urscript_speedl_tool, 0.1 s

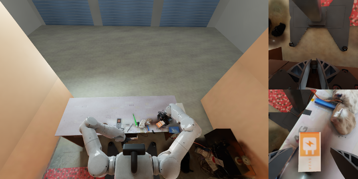R 320 1172 461, -26 95 -17, -55 0 84, 79. L -78 1301 280, 17 99 -1, -98 17 -5, 20. Camera 1246, 1 78 62, 100 -1 0

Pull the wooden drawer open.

speedl(in_tool([0.000, 0.000, 0.000, 0.00, 0.00, 0.00]), a=5) # right
rq_move(0) # right
speedl(in_tool([0.058, 0.001, 0.002, 0.00, 0.00, 0.00]), a=5) # left
rq_move(255) # left
